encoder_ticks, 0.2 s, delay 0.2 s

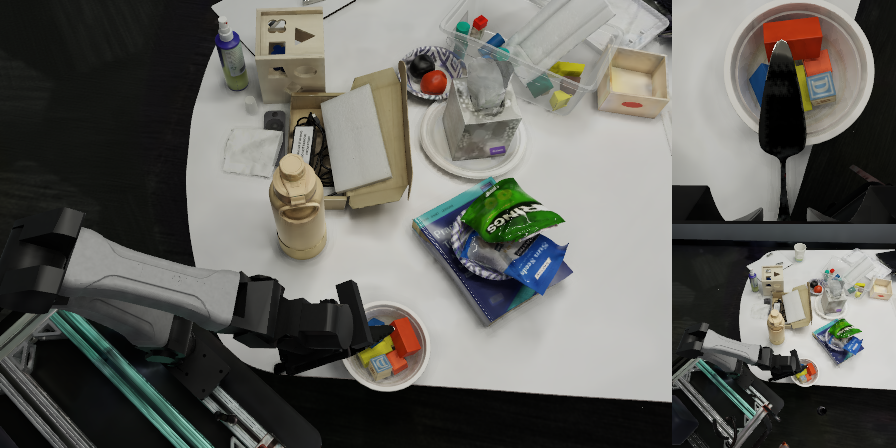R joints -55 71 39 -37 -7 -18, 131 -179 94, 30 -22 -93, -58 -81 0, 38. Camera 20 -348 978, 32 29 -90, 65 -76 -1
1417,2860,2492,1626,1969,1838,38

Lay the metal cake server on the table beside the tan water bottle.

1432,2934,2465,1730,1971,1843,28
